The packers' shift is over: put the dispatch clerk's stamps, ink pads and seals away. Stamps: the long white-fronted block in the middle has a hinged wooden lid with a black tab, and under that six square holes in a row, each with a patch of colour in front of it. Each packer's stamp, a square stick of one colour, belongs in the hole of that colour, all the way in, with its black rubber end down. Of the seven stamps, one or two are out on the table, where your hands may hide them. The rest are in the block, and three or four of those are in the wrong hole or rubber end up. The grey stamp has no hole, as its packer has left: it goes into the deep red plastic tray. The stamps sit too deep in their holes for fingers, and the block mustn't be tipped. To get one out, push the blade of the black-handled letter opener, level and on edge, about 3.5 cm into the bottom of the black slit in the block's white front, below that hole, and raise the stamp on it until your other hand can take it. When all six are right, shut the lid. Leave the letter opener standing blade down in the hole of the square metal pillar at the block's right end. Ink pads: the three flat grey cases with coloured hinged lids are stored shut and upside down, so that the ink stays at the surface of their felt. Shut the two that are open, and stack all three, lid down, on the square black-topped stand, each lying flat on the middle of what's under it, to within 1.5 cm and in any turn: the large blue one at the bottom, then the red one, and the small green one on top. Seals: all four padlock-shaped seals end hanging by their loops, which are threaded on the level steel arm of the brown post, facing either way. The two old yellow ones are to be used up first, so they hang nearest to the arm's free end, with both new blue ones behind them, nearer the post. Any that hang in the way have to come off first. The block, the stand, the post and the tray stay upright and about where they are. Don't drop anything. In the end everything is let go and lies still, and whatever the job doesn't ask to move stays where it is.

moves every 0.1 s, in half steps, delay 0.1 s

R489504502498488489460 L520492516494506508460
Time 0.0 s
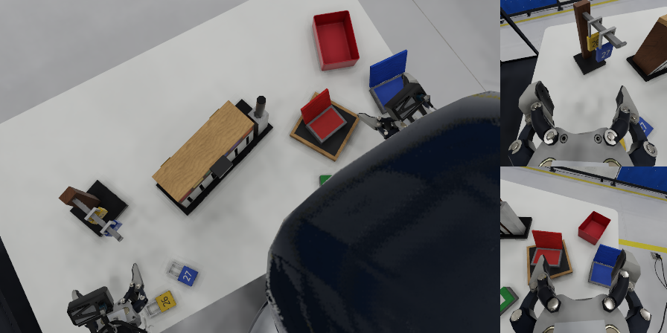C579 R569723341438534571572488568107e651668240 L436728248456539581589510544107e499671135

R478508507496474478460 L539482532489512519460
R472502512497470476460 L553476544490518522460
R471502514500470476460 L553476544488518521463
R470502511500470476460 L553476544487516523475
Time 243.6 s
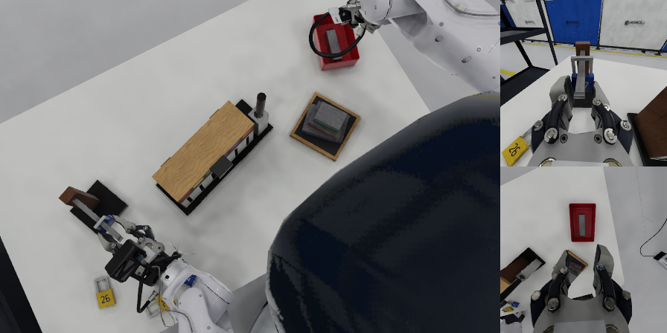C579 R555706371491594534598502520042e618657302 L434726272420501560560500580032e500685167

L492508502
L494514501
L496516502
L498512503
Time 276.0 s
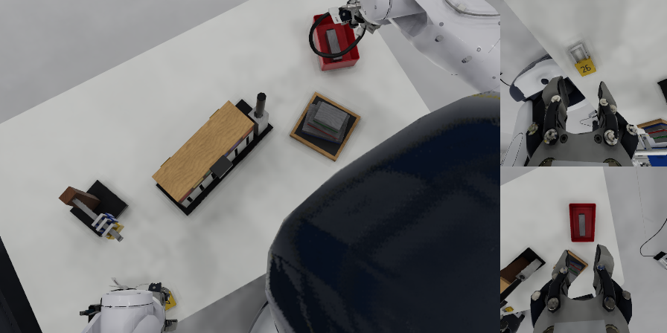C579 R555706371491594534598502520042e618657302 L463744231505600501486500599052e438634170

L495502507501464498500e499496504
L495502507501464498500e498494503
L493502503498464499500
L497502505498464499500
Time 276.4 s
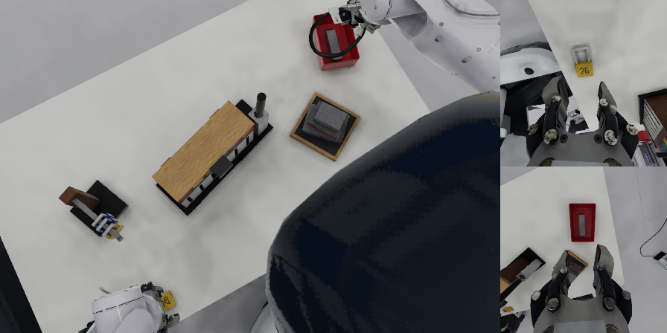C579 R555706371491594534598502520042e618657302 L462745231506600501459501591052e438634170

L497500508502480501500
L499500504
hold
L502498504
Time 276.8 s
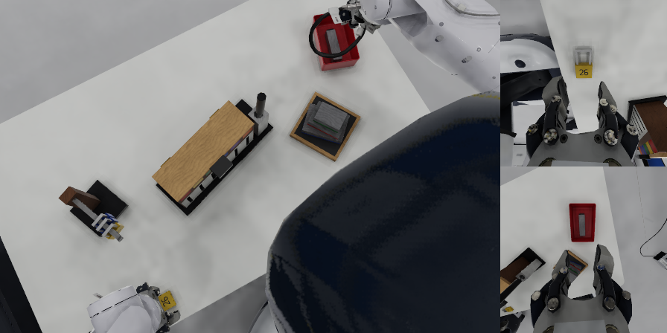C579 R555706371491594534598502520042e618657302 L461745231505600502451501587052e439634169

L502498504
L502498504
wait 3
L501522503
L501542506
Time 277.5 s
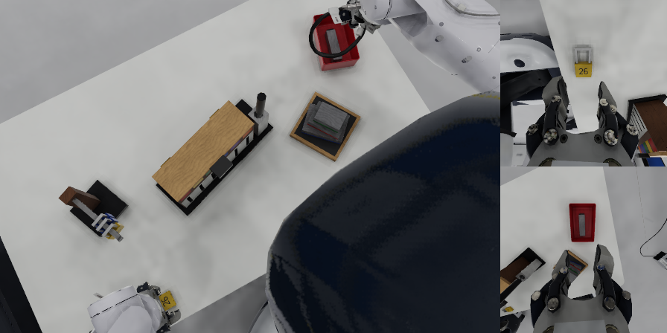C579 R555706371491594534598502520042e618657302 L461745232505600503451500587052e439635170

L503552502
L504554498
L502534497498500499460
L501512496498502499460
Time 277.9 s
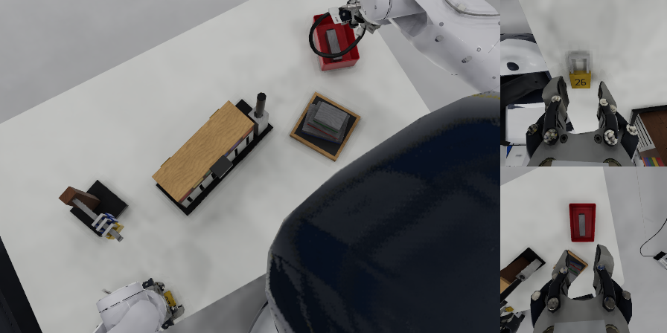C579 R555706371491594534598502520042e618657302 L462754233506600503451500587048e440639174

L499502497498502499460
L501502498498500499471
L500502500500500500471
L500502500499500502471
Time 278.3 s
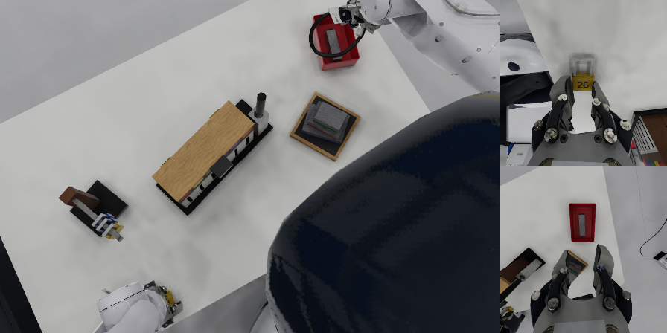C579 R555706371491594534598502520042e618657302 L462755233506600503452501587031e440639174

L499480502503502507490
L497458505506506512490
L496460509514510519490
L496474517516512526490
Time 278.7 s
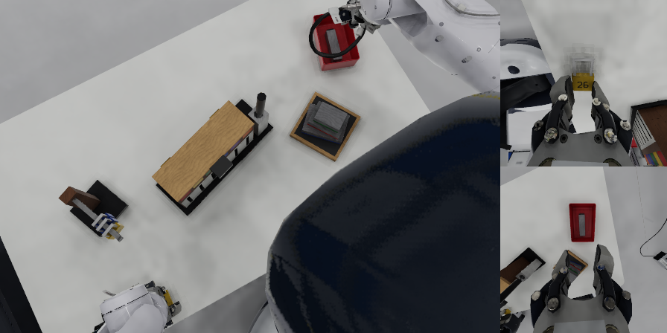C579 R555706371491594534598502520042e618657302 L461750234499600506454494589031e439638172

L500484510516514526490
L500488510518514527490
L500490507515514527490
L502490508515514527490
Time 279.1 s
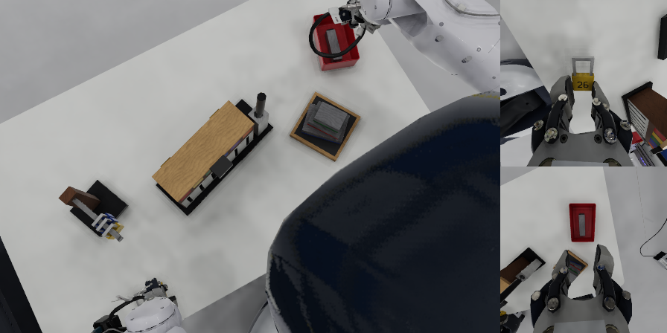C579 R555706371491594534598502520042e618657302 L458746238478595521467473590031e440638171

L504490512516514526490
L503492509515514527490
L499490512514514529490
L502490511512516528490
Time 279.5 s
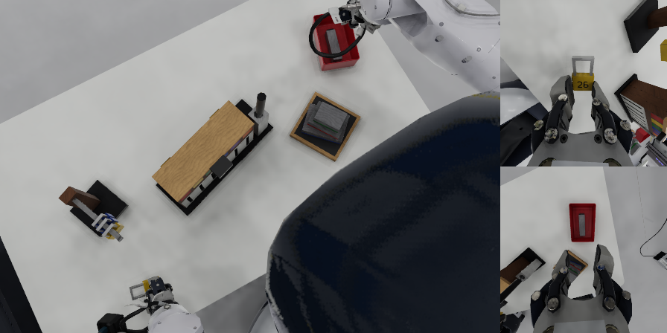C579 R555706371491594534598502520042e618657302 L456743241461585535484456588031e441641172

L501490513511514530490
L499490512508514530490
L498490513506514531490
L493490514506514533490
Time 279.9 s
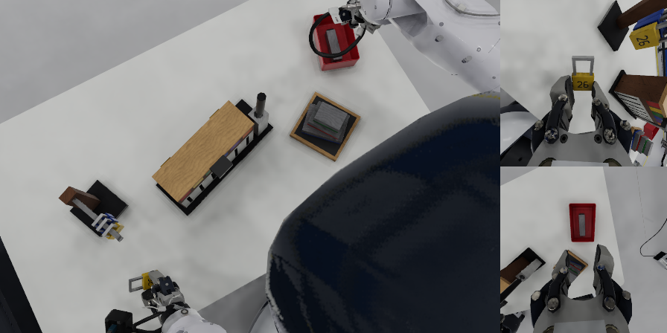C579 R555706371491594534598502520042e618657302 L456740245447571547505447585031e442645175

L494490515503514534490
L494490513501512534490
L495488518499510533490
L493488517496510534490e521534505
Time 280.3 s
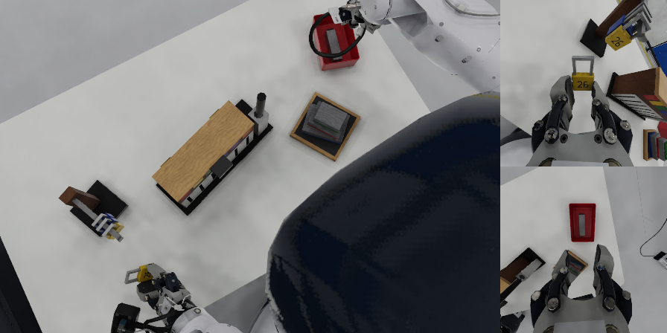C579 R555706371491594534598502520042e618657302 L454736248436554554526448582031e445651180

L494486520495510535490e529544479
L491488516493506534490
L490486518493504534490
L489486516491502535490e542548463
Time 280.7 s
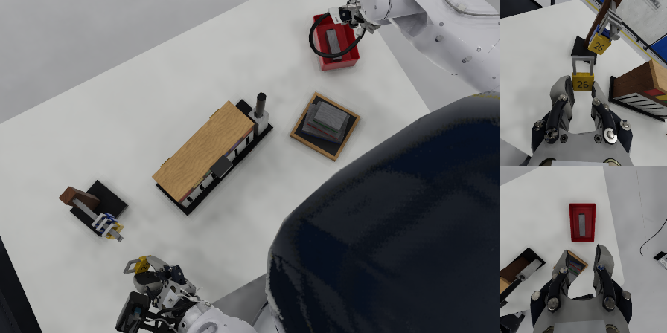C579 R555706371491594534598502520042e618657302 L453733253428538558545462581030e451659178

L487486515489502534490
L489486516490502532490
L488484518491504535490e535532488
L489486516491504535490
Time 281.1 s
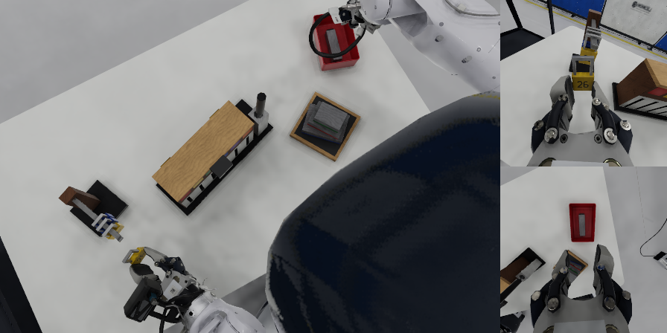C579 R555706371491594534598502520042e618657302 L451729257422522559556481581030e458666173

L488488514491502535490
L489484519491504535490
L492494509494500520490
L494500501
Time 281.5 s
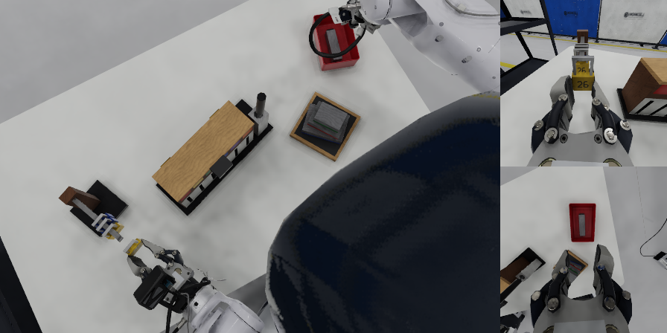C579 R555706371491594534598502520042e618657302 L449726260421507560560500580030e463670173

hold
hold
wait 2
L483500510
L470500518499500497490
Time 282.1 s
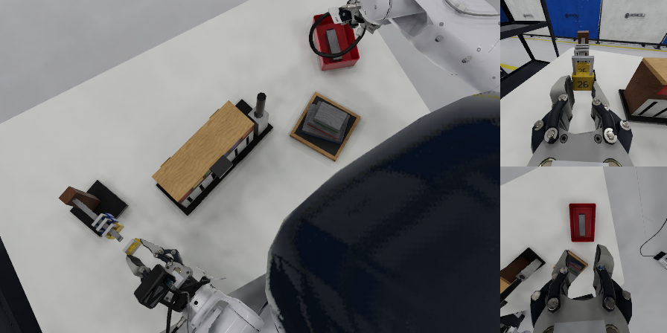C579 R555706371491594534598502520042e618657302 L448726261420507560560501580030e463671174

L476498517
L479498512e504502491
L480502511e508506488
L477502506
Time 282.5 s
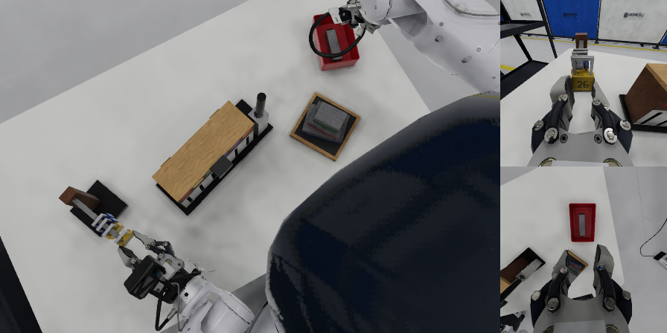C579 R555706371491594534598502520042e618657302 L444726264421507560561501579030e462670174

L484500509
L490500508
L495506507
L498512503e516512494
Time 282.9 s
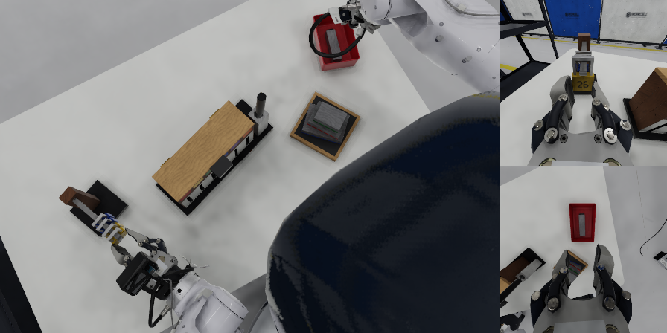C579 R555706371491594534598502520042e618657302 L441727265420507560560501580030e463671174

L501514503e517514493
L496516495
L498508499500500500523
L500502500500500500523
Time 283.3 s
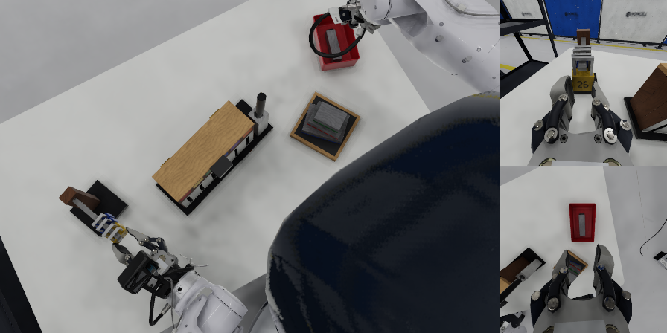C579 R555706371491594534598502520042e618657302 L441729266420507560560501580031e465672174

L500502500500500500520
L500502500500500500508
hold
hold
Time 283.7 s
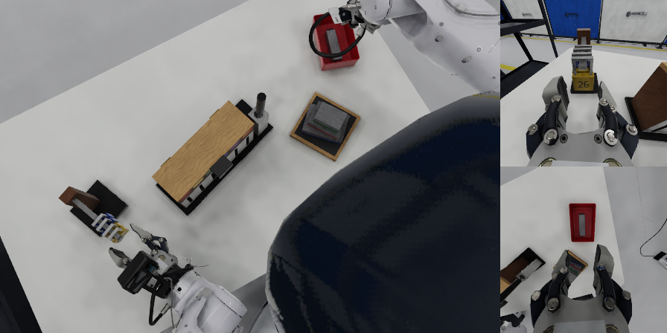C579 R555706371491594534598502520042e618657302 L441729266420507560560501580052e465672174

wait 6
L520500485
L540500470
L545498466498502496500
L536494469496502495500
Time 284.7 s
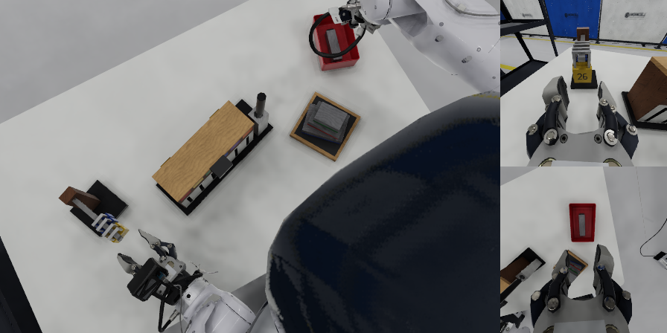C579 R555706371491594534598502520042e618657302 L446729262421507560560501580052e467673171

L527492475e512502462
L516496487e516504470
L509498487498500496500
L512492489
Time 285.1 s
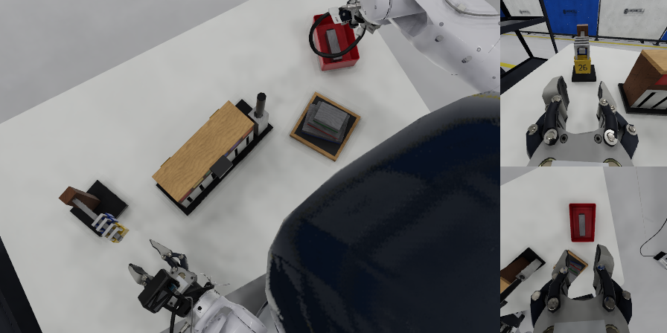C579 R555706371491594534598502520042e618657302 L452728258421510561561501579052e468673166

L514492487497502498500
L512496489
L510494492e483490507
L512494494498502499500e480488511
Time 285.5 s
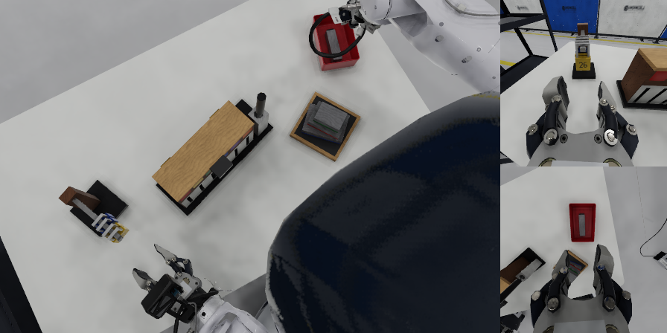C579 R555706371491594534598502520042e618657302 L454727256422512561562501579052e467672165

L512494494
L509494494498502499500
L505498496
hold
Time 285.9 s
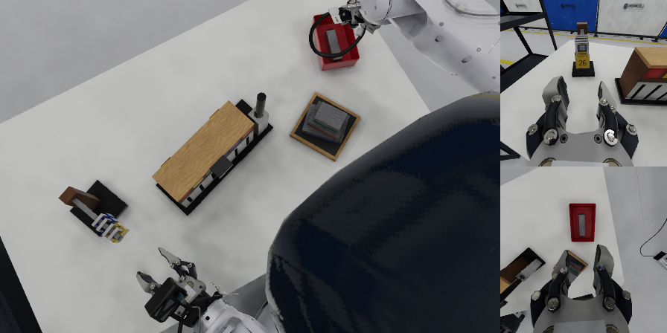C579 R555706371491594534598502520042e618657302 L456727254422513562562501578052e464671167

hold
hold
hold
hold
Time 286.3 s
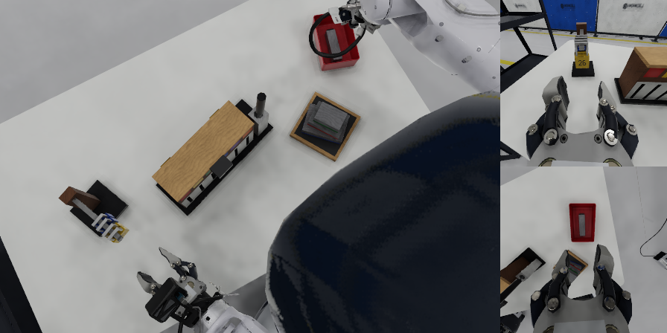C579 R555706371491594534598502520042e618657302 L456726254423513562563501578052e464670167

hold
hold
hold
hold
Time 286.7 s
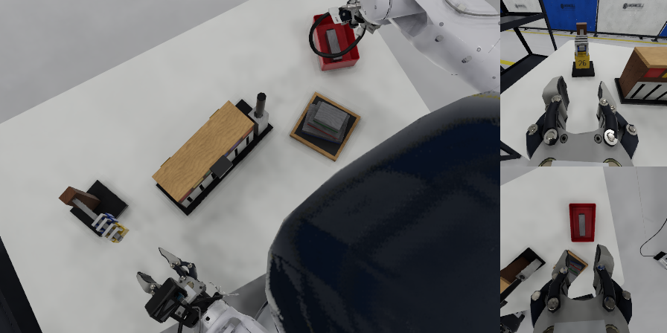C579 R555706371491594534598502520042e618657302 L456726254423513562563501578052e464670167

hold
hold
hold
hold
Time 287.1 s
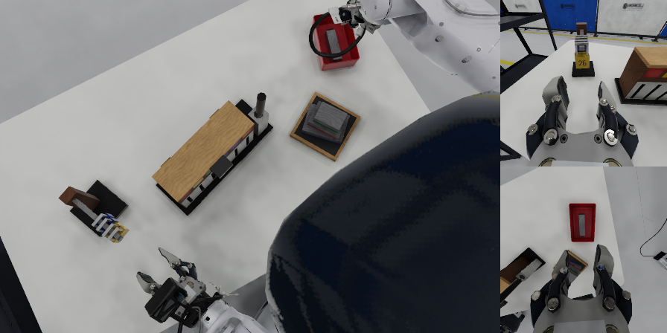C579 R555706371491594534598502520042e618657302 L456726254423513562563501578052e464670167

done
